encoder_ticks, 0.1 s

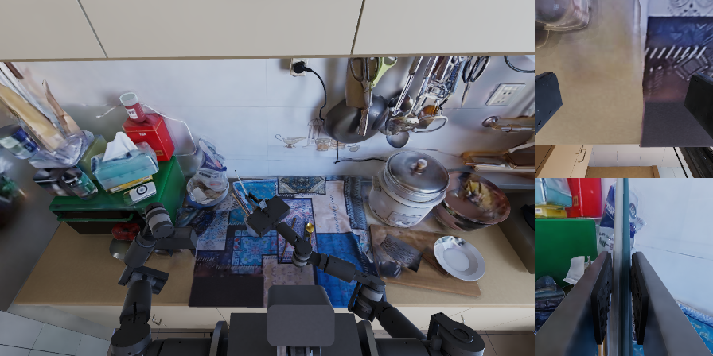R joints 145 -108 19 59 -37 -26 -99, 549 137 222, 73 68 2, 68 -73 1, 12. L joints -136 -67 119 -115 -61 136 -57, 367 406 98, -3 -2 -100, -1 -100 2, 86. Camera -48 46 1062, 64 2 -77, 1 -100 -2
3699,822,2264,2717,1630,1755,922,12,501,1287,3399,742,1359,3600,1404,86

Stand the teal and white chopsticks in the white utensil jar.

3700,822,2262,2703,1607,1767,950,0,501,1287,3399,742,1359,3600,1404,86
